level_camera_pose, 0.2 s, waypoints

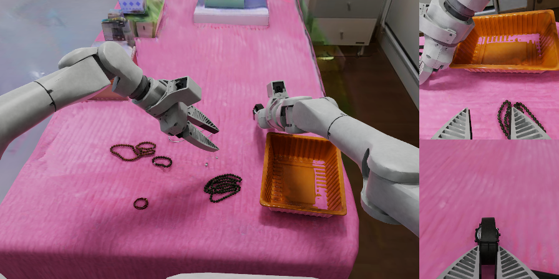R 161 764 913, -12 65 75, 99 1 15, 18. L -1 645 683, 64 76 14, -2 20 -98, 48. Camera 805, -1 69 73, 100 2 0
R540691478488565575599501515018 L500661421564576514498520402048

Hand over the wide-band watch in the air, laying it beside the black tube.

R540691478488565575599500516015 L500661420564576514498520402054
